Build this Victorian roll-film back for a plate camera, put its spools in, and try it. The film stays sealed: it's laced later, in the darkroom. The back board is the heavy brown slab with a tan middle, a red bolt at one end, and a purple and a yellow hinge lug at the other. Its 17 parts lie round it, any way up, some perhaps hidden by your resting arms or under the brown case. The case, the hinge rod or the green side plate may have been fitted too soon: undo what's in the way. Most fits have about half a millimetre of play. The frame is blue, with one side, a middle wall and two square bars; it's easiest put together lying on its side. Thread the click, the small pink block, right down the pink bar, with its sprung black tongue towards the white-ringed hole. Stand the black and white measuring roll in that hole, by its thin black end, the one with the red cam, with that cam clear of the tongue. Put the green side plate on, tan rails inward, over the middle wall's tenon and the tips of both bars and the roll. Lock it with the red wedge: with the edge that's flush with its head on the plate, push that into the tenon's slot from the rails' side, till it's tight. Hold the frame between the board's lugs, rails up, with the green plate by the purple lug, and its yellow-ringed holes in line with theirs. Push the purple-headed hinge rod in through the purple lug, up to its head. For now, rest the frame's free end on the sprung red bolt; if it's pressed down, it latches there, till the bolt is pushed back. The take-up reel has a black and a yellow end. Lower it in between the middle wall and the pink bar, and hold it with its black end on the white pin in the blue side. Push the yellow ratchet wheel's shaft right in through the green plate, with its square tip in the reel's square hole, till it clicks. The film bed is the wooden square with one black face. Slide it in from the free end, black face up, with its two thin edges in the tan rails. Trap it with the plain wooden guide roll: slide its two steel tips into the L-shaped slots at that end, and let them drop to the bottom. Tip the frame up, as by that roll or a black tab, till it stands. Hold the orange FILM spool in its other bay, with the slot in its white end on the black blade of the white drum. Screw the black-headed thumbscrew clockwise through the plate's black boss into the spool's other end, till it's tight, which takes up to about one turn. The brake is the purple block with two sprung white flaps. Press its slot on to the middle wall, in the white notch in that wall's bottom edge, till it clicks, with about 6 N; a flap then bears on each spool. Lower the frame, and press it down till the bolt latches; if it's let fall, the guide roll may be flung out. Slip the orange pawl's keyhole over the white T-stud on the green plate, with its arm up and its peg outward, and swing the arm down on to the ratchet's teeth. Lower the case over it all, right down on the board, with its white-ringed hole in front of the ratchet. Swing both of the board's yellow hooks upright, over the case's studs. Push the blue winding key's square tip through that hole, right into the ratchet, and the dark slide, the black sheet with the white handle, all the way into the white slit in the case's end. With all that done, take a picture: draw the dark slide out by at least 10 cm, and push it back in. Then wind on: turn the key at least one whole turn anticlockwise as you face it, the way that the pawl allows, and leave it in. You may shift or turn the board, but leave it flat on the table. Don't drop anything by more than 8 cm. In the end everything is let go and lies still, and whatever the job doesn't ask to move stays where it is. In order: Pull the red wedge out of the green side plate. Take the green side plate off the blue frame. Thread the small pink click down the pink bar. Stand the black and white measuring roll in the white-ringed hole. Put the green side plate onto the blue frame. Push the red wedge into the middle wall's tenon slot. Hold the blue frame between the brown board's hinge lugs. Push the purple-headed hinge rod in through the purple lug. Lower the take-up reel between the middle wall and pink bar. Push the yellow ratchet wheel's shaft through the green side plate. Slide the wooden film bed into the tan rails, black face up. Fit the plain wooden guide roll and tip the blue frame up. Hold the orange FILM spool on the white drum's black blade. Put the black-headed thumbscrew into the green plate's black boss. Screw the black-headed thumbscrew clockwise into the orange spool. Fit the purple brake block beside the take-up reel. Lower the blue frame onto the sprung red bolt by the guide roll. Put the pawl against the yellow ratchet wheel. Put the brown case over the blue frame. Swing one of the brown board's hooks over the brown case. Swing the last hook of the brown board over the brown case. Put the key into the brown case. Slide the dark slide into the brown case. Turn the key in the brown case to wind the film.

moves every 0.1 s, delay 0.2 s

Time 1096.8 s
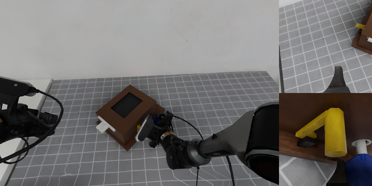C549 R510634336475553581552436557051 L434582307503574567596516478045

R499502495480498516500
R500502495480498516500
R500501495481498515500
R500501495481498514500
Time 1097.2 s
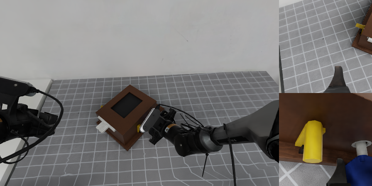C549 R510636336463563569561460569051 L434582307503574567596516478045

R500500495483498513500
R499498496484499512500
R499497498486499512500
R499496499486499512500
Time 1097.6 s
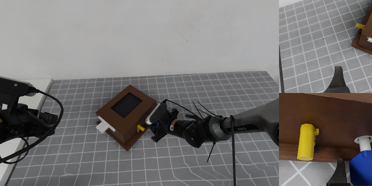C549 R510638335452569555564485575051 L434582307503574567596516478045

R500496499485499512500
R499496499484499513500
R498497499483499515500
R498499498482499516500
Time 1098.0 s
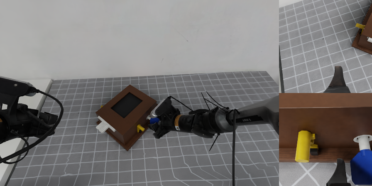C549 R510638334444570544565504576051 L434582307503574567596516478045

R499499498481499516500
R499499498481498515500
R499498498481498515500
R499498498481498515500
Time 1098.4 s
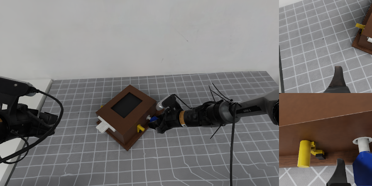C549 R509638334430566529561533572051 L434582307503574567596516478045

R500499498488499510500
R500498499494499506500
R500499499
hold
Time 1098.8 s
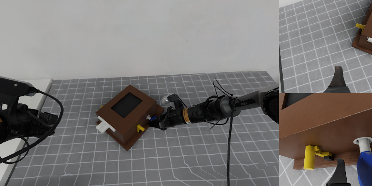C549 R508639333421559517554554564051 L434582307503574567596516478045

hold
hold
hold
hold
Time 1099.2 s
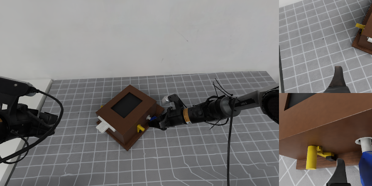C549 R508638333420558517553555564051 L434582307503574567596516478045

hold
hold
R502500501498500501500
R503500501497499502500
R502500501497499502500
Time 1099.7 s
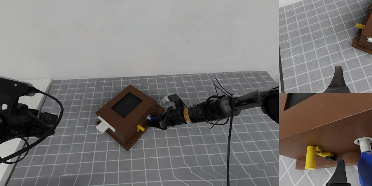C549 R508638333420558516553556564051 L434582307503574567596516478045

hold
hold
hold
R500500500500500500460
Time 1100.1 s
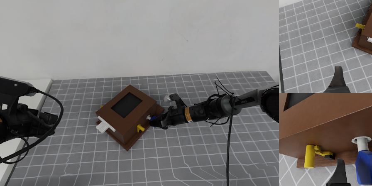C549 R509639333419557514551558563051 L434582307503574567596516478045

R500500500500500500460
R500500500500500500464
R500500500500500500484
R501500500500501499491
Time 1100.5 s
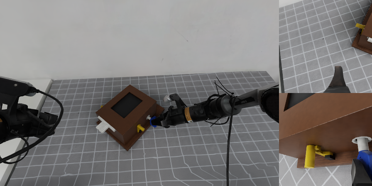C549 R509639333419557514551558563013 L434582307503574567596516478045

R501500500500501499491
R501500500500501499491
hold
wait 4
R500500501506500495491
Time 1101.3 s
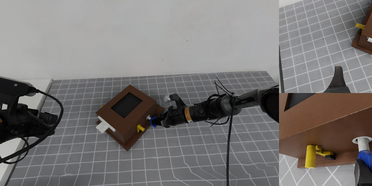C549 R509638333419557514552558563010 L434582307503574567596516478045

R500501501512500490491
R500501502517501486491
R500501503519501485491
R500501503519501485491
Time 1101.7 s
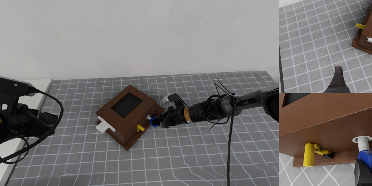C549 R509638333423561518555550567010 L434582307503574567596516478045

R500501503519501485491
R501501503519501485491
R501500503519501485491
R501500503518501486491
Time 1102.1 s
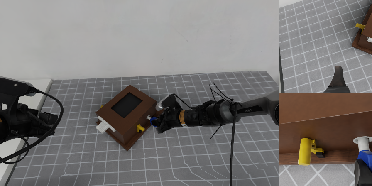C549 R510638334434568533562524575010 L434582307503574567596516478045

R501500503516501487491
R501500503515501488491
R501500503514500488491
R501500503515500488491
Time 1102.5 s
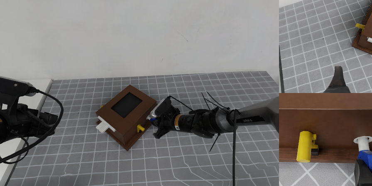C549 R510637334446570547565499576010 L434582307503574567596516478045

R501500503516500487491
R501500503518501486491
R501499504519501485491
R501499504520501484491
